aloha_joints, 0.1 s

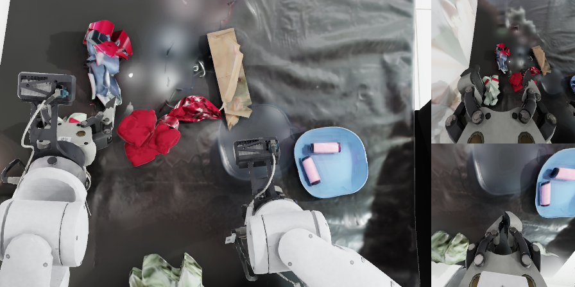R joints -54 -61 33 -107 -61 47 80, 385 -86 46, 35 7 -93, 19 -98 0, 0. L joints 81 -87 -80 -123 93 11 -65, 490 202 219, 84 2 -55, 2 -100 0, 83. Camera 224 -12 1129, 23 1 -97, 6 -100 0
[1.421, -1.525, -1.395, -2.140, 1.615, 0.191, -1.130, 0.69, -0.944, -1.061, 0.578, -1.861, -1.056, 0.821, 1.391, 0.00]

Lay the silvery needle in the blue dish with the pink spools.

[1.421, -1.525, -1.395, -2.140, 1.615, 0.191, -1.130, 0.70, -0.940, -1.062, 0.579, -1.864, -1.058, 0.821, 1.392, 0.00]
